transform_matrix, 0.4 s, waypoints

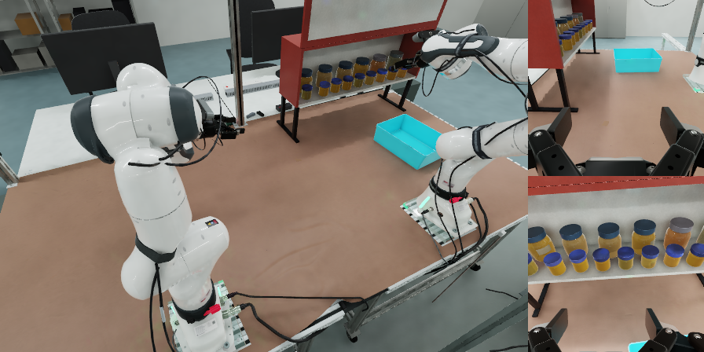R 475 -605 444, 79 1 -62, -4 -100 -6, 88. L 489 177 343, 3 -98 -19, -100 -3 0, 88. Camera -399 491 950, 66 -31 -69, -42 -91 1
right matrix: 0.615 -0.038 0.788 0.475 -0.074 -0.997 0.009 -0.605 0.785 -0.064 -0.616 0.444; gripper: 0.088
left matrix: 0.009 -0.999 0.033 0.489 -0.191 -0.034 -0.981 0.177 0.982 0.002 -0.191 0.343; gripper: 0.088

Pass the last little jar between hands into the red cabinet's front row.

right matrix: 0.611 -0.055 0.790 0.471 -0.036 -0.998 -0.041 -0.609 0.791 -0.003 -0.612 0.453
left matrix: 0.010 -0.999 0.034 0.489 -0.192 -0.035 -0.981 0.177 0.981 0.004 -0.192 0.343
